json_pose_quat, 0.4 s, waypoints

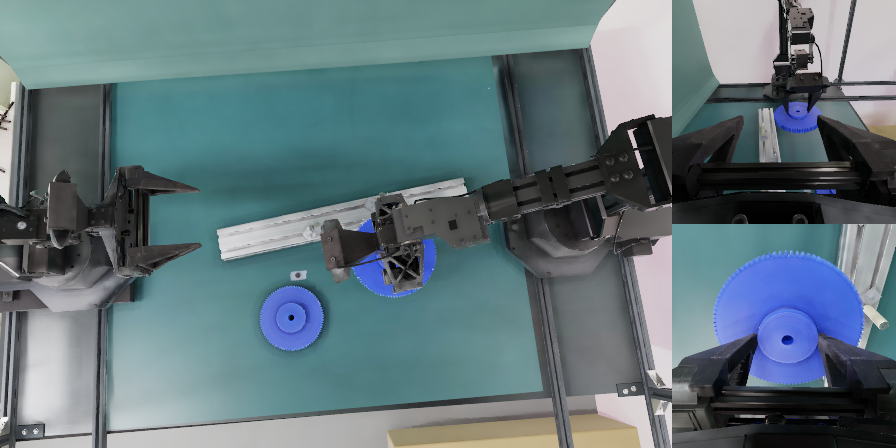R -45 -128 128, 0 -1 -100, 99 12 0, 60. L -2 172 306, 1 -100 -2, -100 -1 -1, 73. Camera -172 -28 989, 21 -1 -98, -7 -100 -1
{"right": {"position": [-0.045, -0.128, 0.128], "rotation": [0.005, 0.662, 0.749, -0.005], "gripper": 0.060}, "left": {"position": [-0.002, 0.172, 0.306], "rotation": [0.491, 0.505, -0.504, 0.499], "gripper": 0.073}}

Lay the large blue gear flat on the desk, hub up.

{"right": {"position": [-0.107, -0.129, 0.115], "rotation": [-0.004, 0.593, 0.805, 0.000], "gripper": 0.019}, "left": {"position": [-0.002, 0.171, 0.306], "rotation": [0.492, 0.504, -0.505, 0.500]}}
